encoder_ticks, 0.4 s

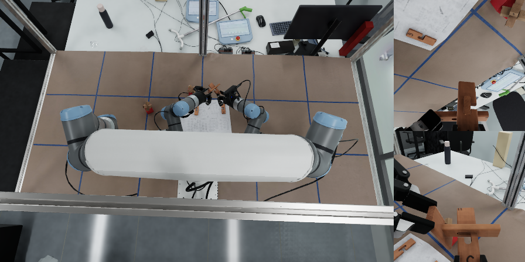R joints 31 -72 112 -43 82 30, 501 -123 278, 62 52 -59, 66 -75 3, 27. L joints -25 -132 -104 -121 -74 -200, 496 -49 318, 65 -50 -58, 71 66 22, 28. Camera -181 -4 1635, 30 1 -95, 3 -100 -1
2402,1227,3324,1558,2977,2390,27,1765,549,861,671,1212,-224,28

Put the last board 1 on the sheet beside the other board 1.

2402,1227,3324,1558,2977,2390,0,1772,567,840,675,1218,-225,0
